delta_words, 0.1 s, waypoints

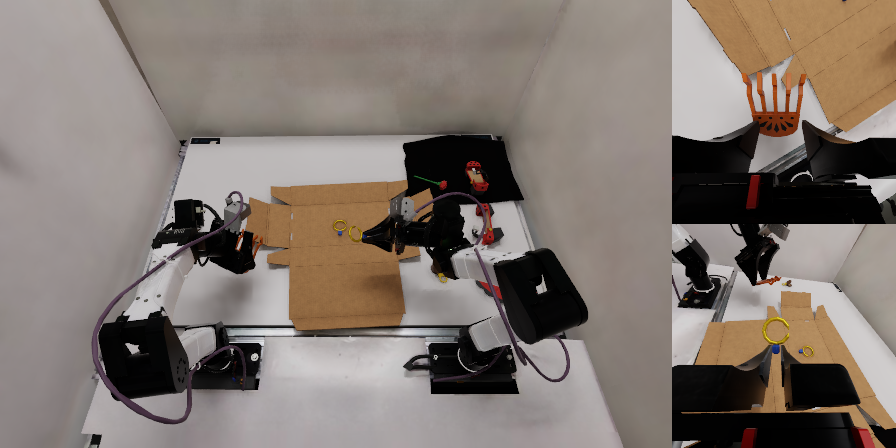R 63 776 465, -99 7 14, 13 -14 98, 10. L -265 839 444, 40 79 46, 86 -15 -49, 69. Camera 946, -2 84 54, 100 2 0

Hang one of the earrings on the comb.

R left 14 up 14 near 7 tipnear 2 close 10 L right 58 up 23 away 25 tipaway 10 cw 23 tipright 6 close 41
